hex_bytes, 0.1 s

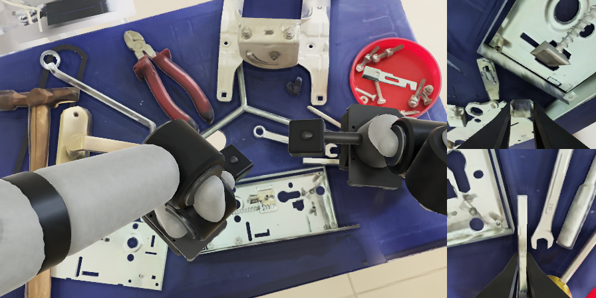R 134 658 162, -20 98 2, 6 -1 100, 7. L -100 651 67, -15 98 -15, 71 0 -70, 20. Camera 674, -6 96 27, 100 6 0

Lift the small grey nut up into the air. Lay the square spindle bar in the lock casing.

8198047727F78017F9FFF7F37FD775800800800FFF
